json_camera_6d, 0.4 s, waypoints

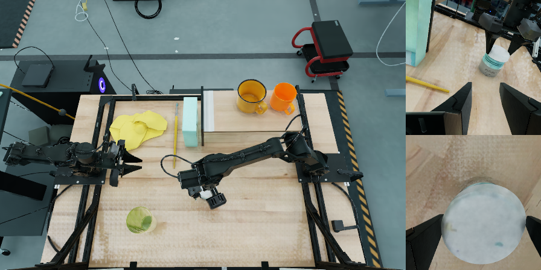R 15 205 930, -8 45 89, -42 -82 38, 78. L -238 109 897, 96 14 25, 8 71 -70, 27. Camera 1012, -1 -42 -91
{"right": {"position": [0.015, 0.205, 0.930], "rotation": [-0.903, 0.349, -0.252, -0.423, -0.825, 0.375], "gripper": 0.078}, "left": {"position": [-0.238, 0.109, 0.897], "rotation": [0.275, -0.688, -0.672, 0.083, 0.713, -0.696], "gripper": 0.027}}

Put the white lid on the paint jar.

{"right": {"position": [0.015, 0.205, 0.930], "rotation": [-0.903, 0.349, -0.252, -0.423, -0.825, 0.375], "gripper": 0.080}, "left": {"position": [-0.238, 0.109, 0.897], "rotation": [0.275, -0.688, -0.671, 0.082, 0.712, -0.697], "gripper": 0.027}}
